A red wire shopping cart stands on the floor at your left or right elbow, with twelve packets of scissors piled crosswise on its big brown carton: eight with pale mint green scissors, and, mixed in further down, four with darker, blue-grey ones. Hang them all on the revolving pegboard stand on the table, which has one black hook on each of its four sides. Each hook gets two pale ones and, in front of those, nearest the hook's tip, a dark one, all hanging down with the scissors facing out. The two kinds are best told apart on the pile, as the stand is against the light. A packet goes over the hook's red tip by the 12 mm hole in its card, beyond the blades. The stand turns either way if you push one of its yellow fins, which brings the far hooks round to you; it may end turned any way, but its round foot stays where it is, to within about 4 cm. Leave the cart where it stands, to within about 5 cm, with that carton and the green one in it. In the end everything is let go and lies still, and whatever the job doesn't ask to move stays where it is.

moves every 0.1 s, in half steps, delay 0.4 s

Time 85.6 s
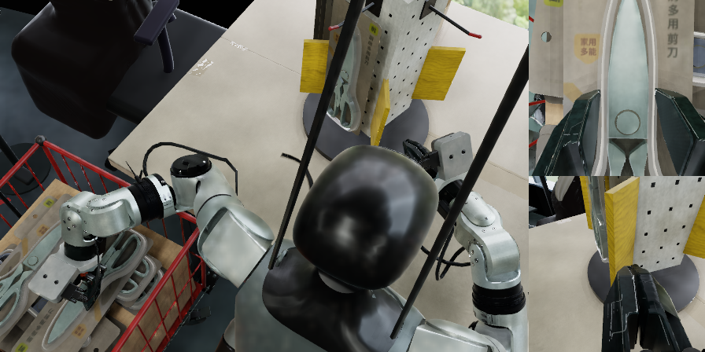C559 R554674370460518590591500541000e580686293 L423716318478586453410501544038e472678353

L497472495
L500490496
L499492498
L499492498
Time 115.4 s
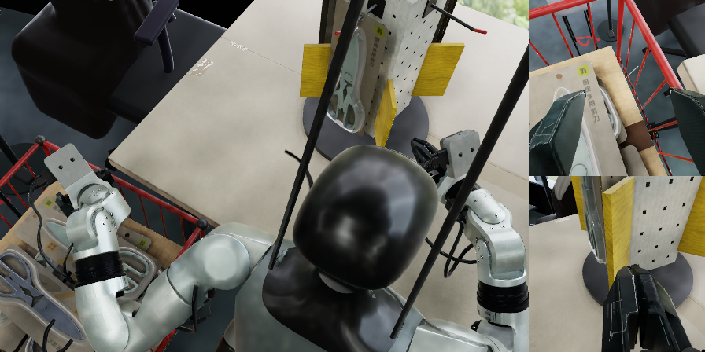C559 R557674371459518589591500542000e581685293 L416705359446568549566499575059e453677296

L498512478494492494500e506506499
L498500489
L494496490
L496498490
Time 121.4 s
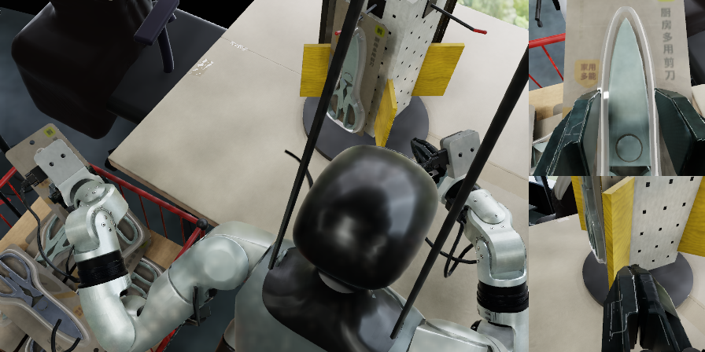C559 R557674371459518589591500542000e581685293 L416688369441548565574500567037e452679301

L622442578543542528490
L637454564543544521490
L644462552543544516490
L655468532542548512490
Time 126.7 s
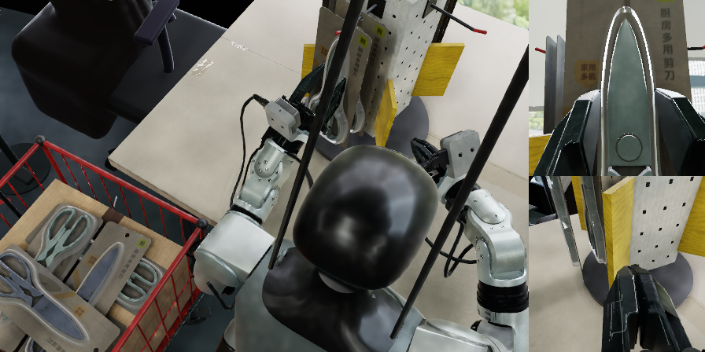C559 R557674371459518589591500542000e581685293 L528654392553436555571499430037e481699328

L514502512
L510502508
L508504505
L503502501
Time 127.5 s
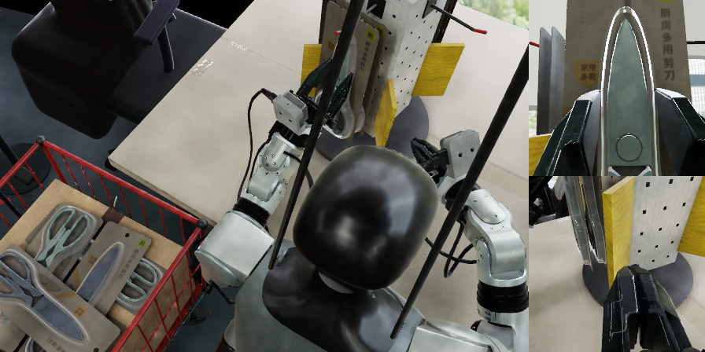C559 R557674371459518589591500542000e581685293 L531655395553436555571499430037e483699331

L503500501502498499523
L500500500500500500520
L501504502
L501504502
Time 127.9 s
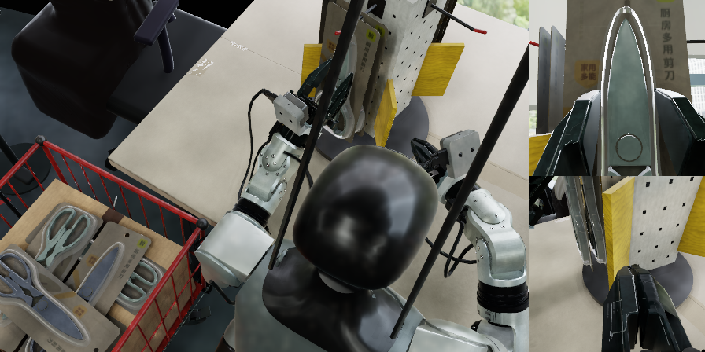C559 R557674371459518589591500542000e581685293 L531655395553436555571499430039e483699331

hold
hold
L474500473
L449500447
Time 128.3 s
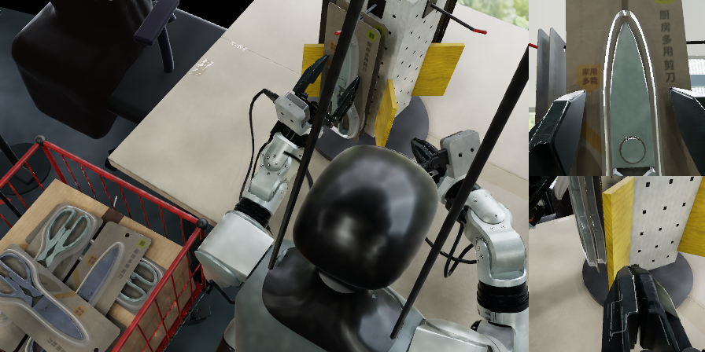C559 R557674371459518589591500542000e581685293 L531655395553435555572500430059e483699330

L437510435501492513500
L440516440504486526500
L457542456505476551500
L470558469506468567500
L468572478510466578500
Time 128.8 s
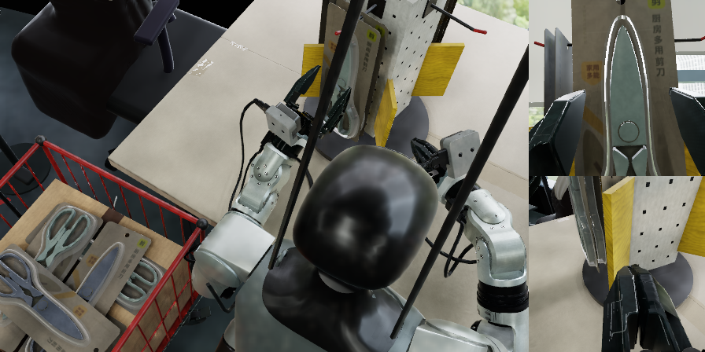C559 R557674371459518589591500542000e581685293 L523658387556440557573502432059e475698322

L460576477512466582500
L442576470518468583500
L429572464521470584500
L408562453522478585500
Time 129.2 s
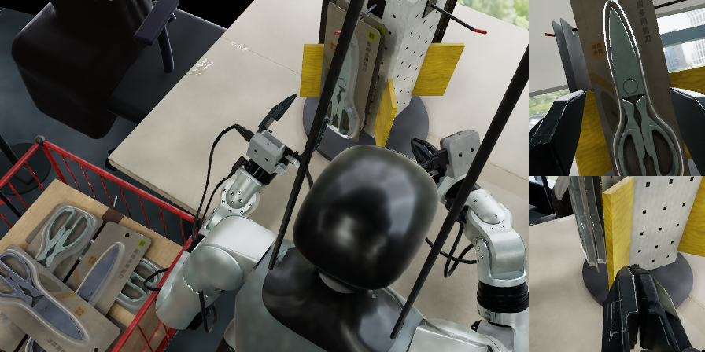C559 R557674371459518589591500542000e581685293 L518668381564459565577528442059e465694310

L395554447520482586500
L375540438515490587500
L362534435510492585500
L351524432499496583500e494400448
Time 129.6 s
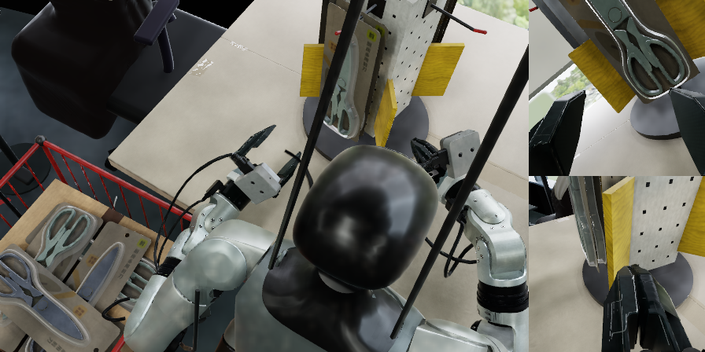C559 R557674371459518589591500542000e581685293 L503683373566490575557572459059e457681296

L347518429492498580500e500412462
L341526428480498575500
L340538426469498573500
L341550428459500567500
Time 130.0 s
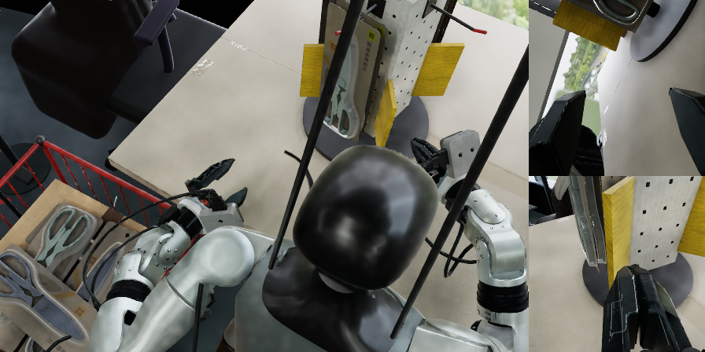C559 R557674371459518589591500542000e581685293 L484690363562517576521591463059e454667287

L340556426455500565500
L339556420448500560500
L336554415442498559500
L339544409436500556500
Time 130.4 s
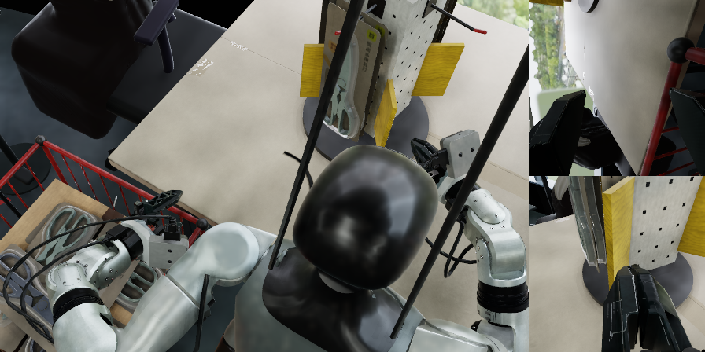C559 R557674371459518589591500542000e581685293 L459697350550552569482584449059e452656285

L336538401433500555500
L352524400437500550500
L366514399439500546500e482470570
L394504408449498536500e489476556
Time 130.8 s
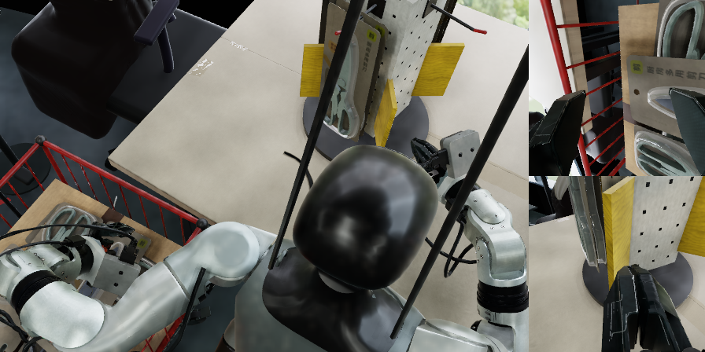C559 R557674371459518589591500542000e581685293 L436709337531585543455553429059e447651293

L412498420458500531500
L443494441475494520500
L465490463487494513500
L478488476495494508500
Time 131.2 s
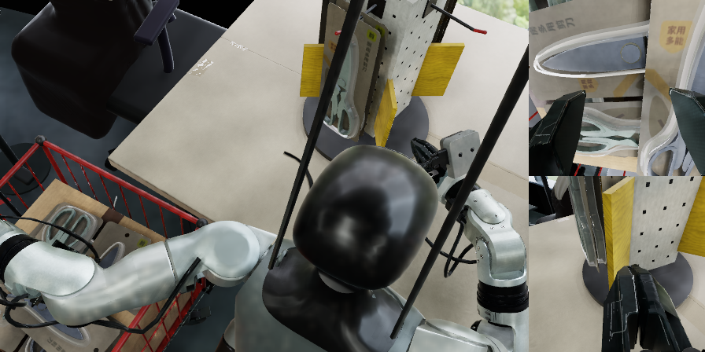C559 R557674371459518589591500542000e581685293 L415713325510599511441515421059e443649304

L481488481497494507500
L482488483495494508500
L483488484495494508500
L487490487497496507500
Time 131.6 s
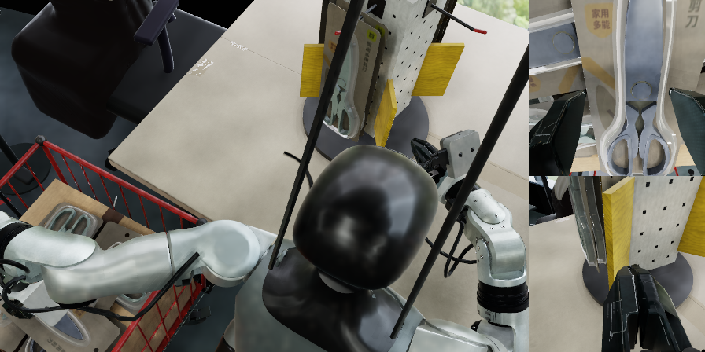C559 R557674371459518589591500542000e581685293 L410714320505600502440505420059e443648308

L491494494
L496496498
hold
hold
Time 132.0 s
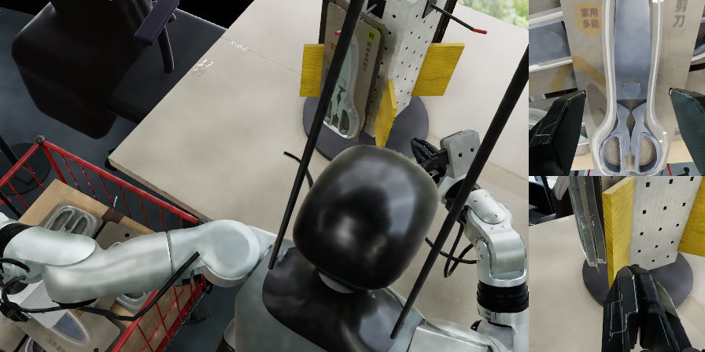C559 R557674371459518589591500542000e581685293 L409713318502600500441501419059e443648308

hold
hold
L502506499
L503512501500498500500
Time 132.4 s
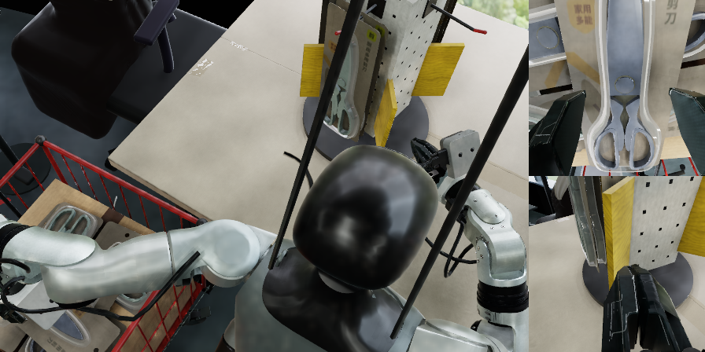C559 R557674371459518589591500542000e581685293 L408712317501600500442501419059e443647308

L503514501
L505514504
L504516502
L504514502
L504514502
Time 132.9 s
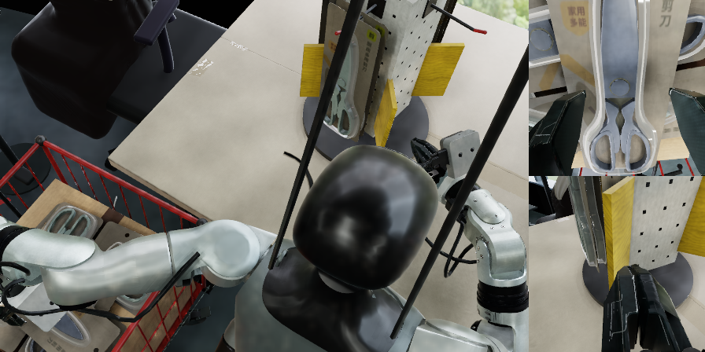C559 R557674371459518589591500542000e581685293 L408714317501600499443500418059e443648307

L503516501
L503518501
L501516497
L501514497
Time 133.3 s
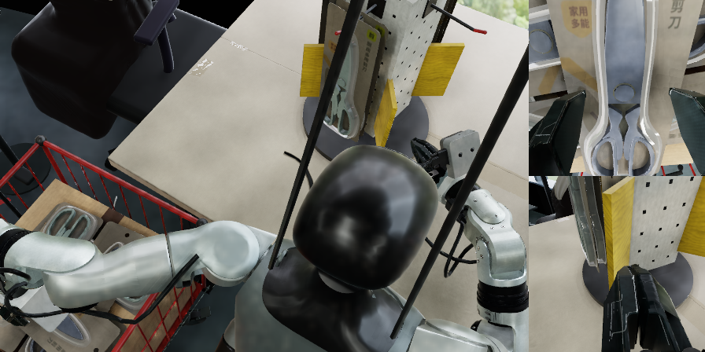C559 R557674371459518589591500542000e581685293 L408716317500600500443500418059e443650307

L499514498
L499514498
L500514496
L500500500500500500500
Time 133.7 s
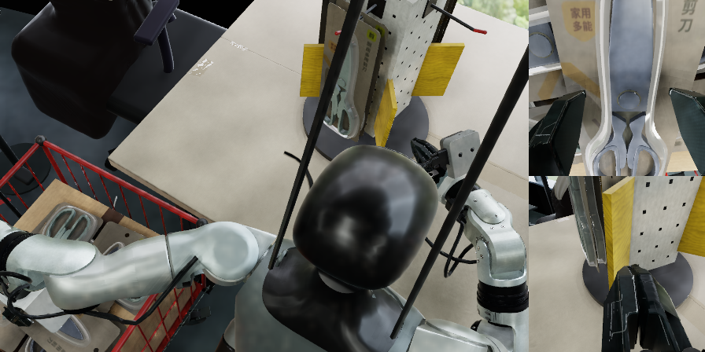C559 R557674371459518589591500542000e581685293 L409718318501600501443502418059e442651307

L500500500
L502500499
hold
L503500501499500498460
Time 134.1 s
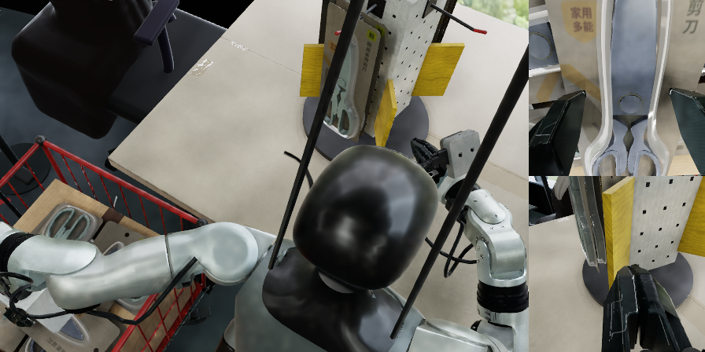C559 R557674371459518589591500542000e581685293 L409719318502600501443502418059e442652308

L502500499499500498460
L501500502500500500460
L501502502500500500463
L502502503500502500463
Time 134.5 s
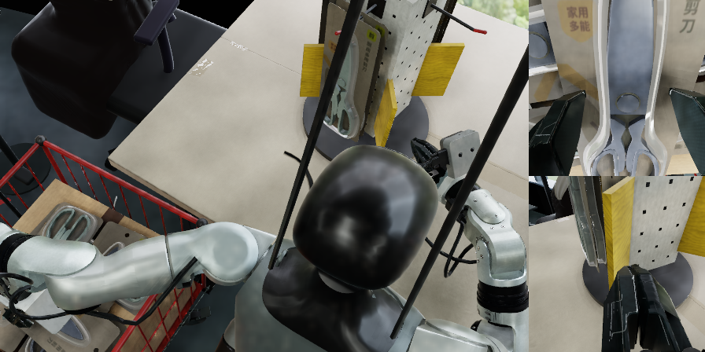C559 R557674371459518589591500542000e581685293 L408719317501600501443501418046e442652307

L500500500500500500463
L501476502
L501452502
L500458504
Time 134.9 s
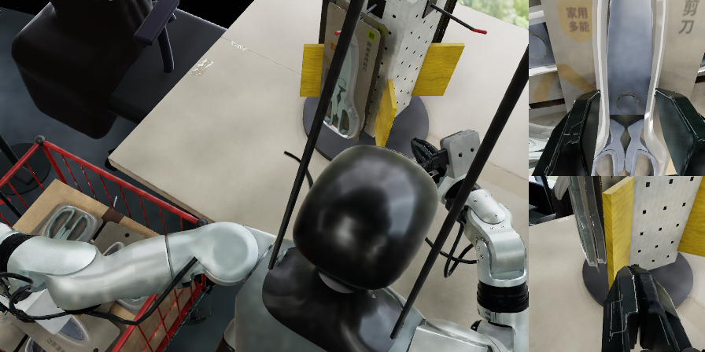C559 R557674371459518589591500542000e581685293 L408719317501600501443501418038e443651307

L503482512
L504498510
L500498504
L500498504
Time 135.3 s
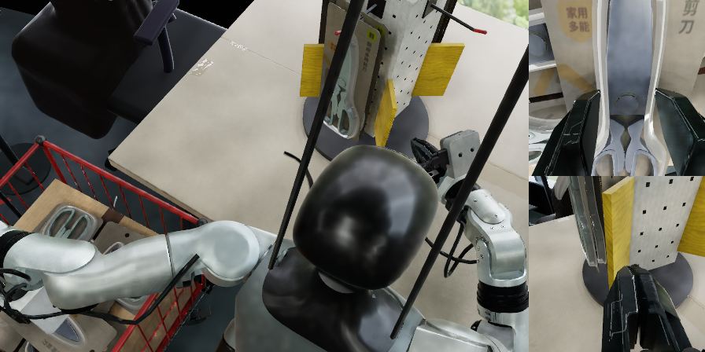C559 R557674371459518589591500542000e581685293 L408713316500600499444499417038e443649307

hold
hold
hold
hold
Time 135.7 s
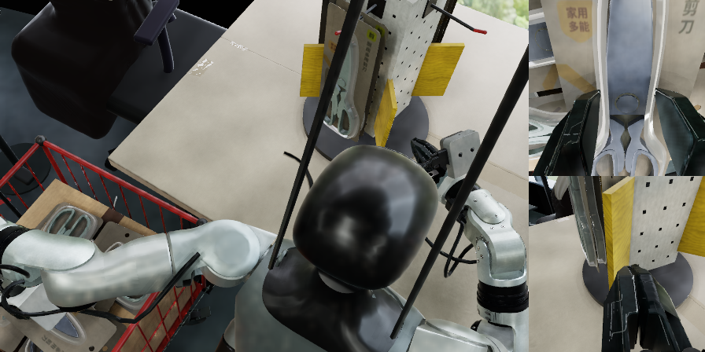C559 R557674371459518589591500542000e581685293 L408713317501600500443501418038e443647307

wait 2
L510492524510500496490
L520488551519498493490
L537476588535496488490
L545470608544496485490
L559454631556498480490
L566446643561500477490e503488493
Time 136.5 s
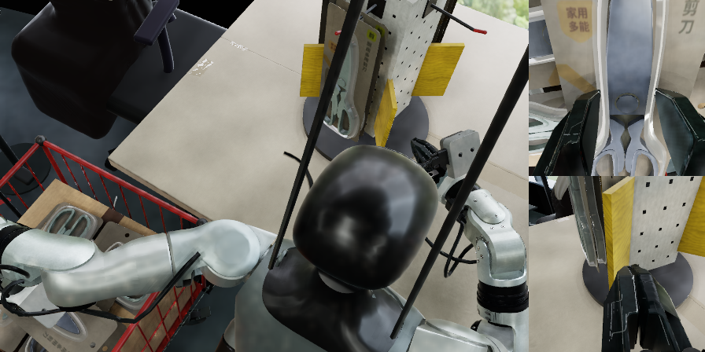C559 R557674371459518589591500542000e581685293 L410711322503600507444508417038e443647306

L578434647564500470490e503488493
L582430647565500468490
L591426641561500462490
L594420639561498458490
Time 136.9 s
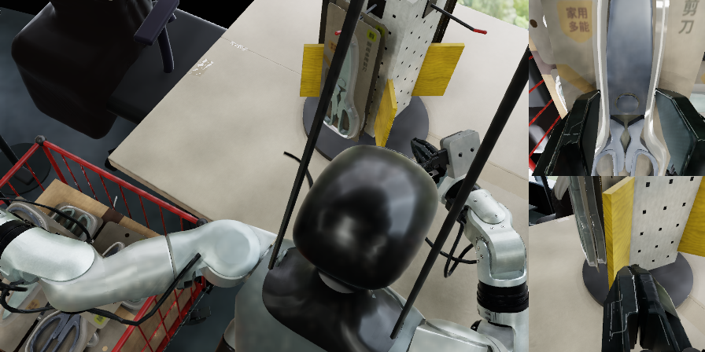C559 R557674371459518589591500542000e581685293 L419704343513593536449537423038e443646305

L603424634553496453490
L609430633551496450490
L621446621541494444490
L626458615532492441490
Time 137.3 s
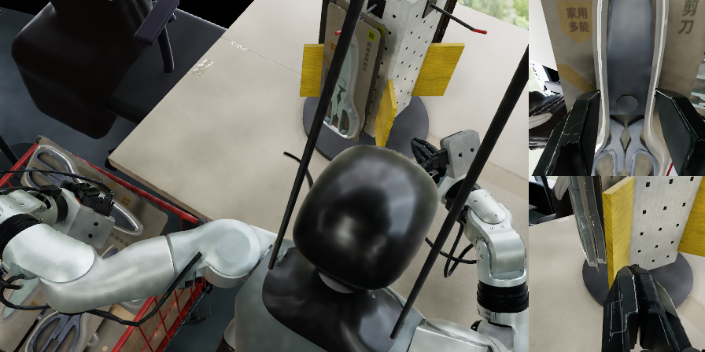C559 R557674371459518589591500542000e581685293 L431695362527575560457565437038e443646305

L638472596519490435490
L646480582508490429490
L653478554494490421490
L659472539487494417490
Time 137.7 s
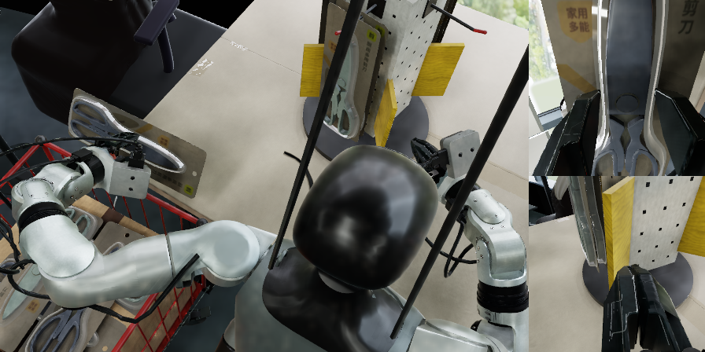C559 R557674371459518589591500542000e581685293 L450686383543549576482587455038e443649309

L654462514476498414490
L647456499471504414490
L635446483467510415490e506532534
L630438475465514416490e508534533
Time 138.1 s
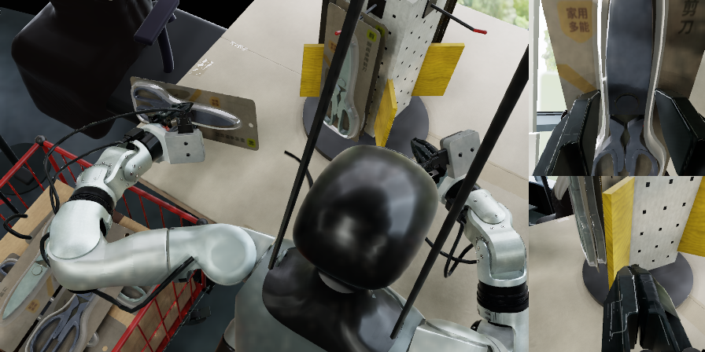C559 R557674371459518589591500542000e581685293 L475685395554529579521586454038e442654316

L621430464463520420490
L618428456462526422490
L603422454466528432490
L591424454469526437490
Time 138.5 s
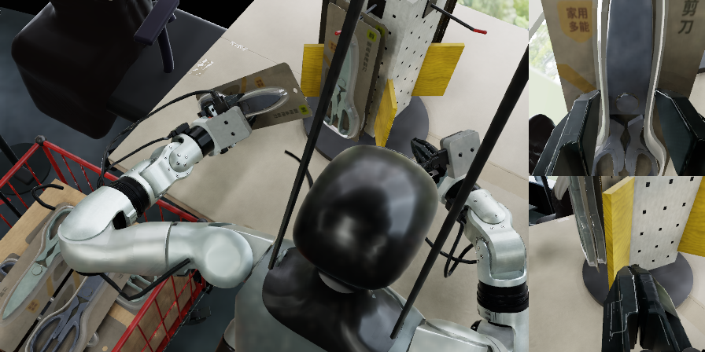C559 R557674371459518589591500542000e581685293 L501677394567513573558551437038e443658323

L571434459475522452490
L558440465480520460490
L535456474492514475490
L520466483501510486490
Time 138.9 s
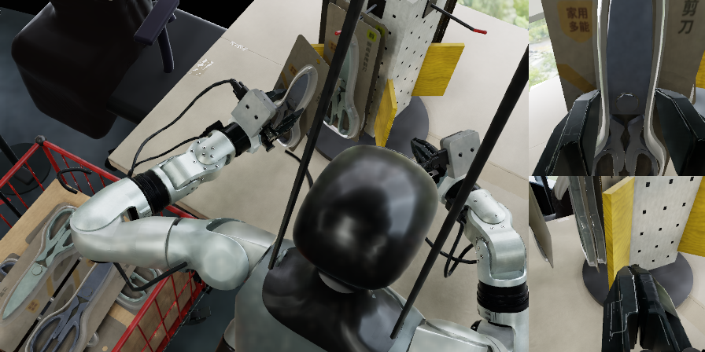C559 R557674371459518589591500542000e581685293 L516668388577501564563516424038e445661328

L512474488506506491490
L511472491507506493490
L511472491507506493490
L511472491507506493490
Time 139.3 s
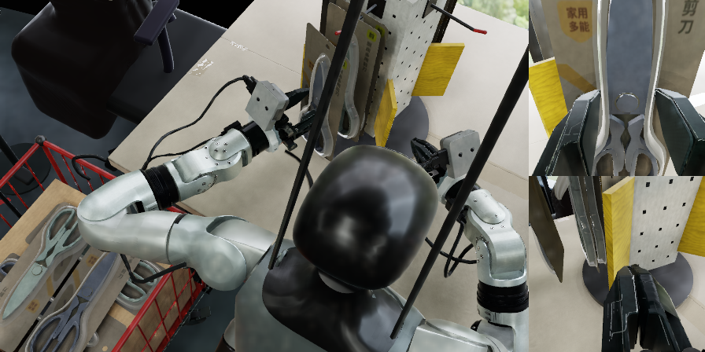C559 R557674371459518589591500542000e581685293 L522664385581496559559498419038e446661331

L508478490507504496490
L506484494505502497490
L502490496
hold
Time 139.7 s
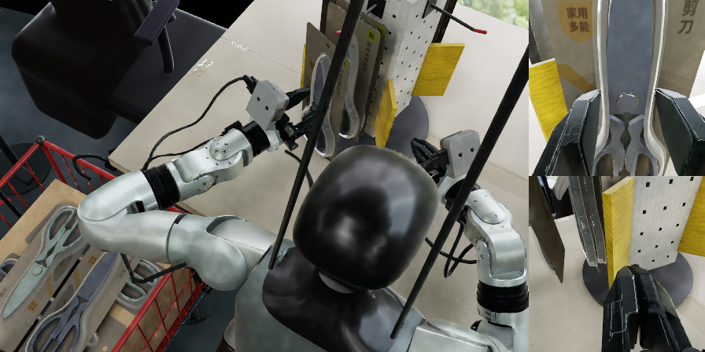C559 R557674371459518589591500542000e581685293 L523663384581495558558498419038e446661331

hold
hold
hold
hold
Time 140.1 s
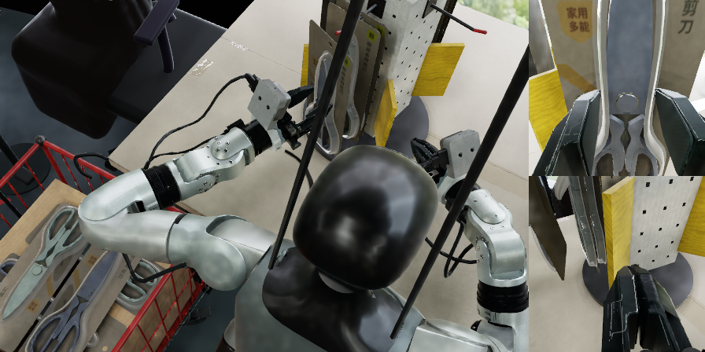C559 R557674371459518589591500542000e581685293 L524661383582492557557499418038e446661332

L501500506
L505496511
L505498511
L502504515
L503504517
L502502515
L502506515
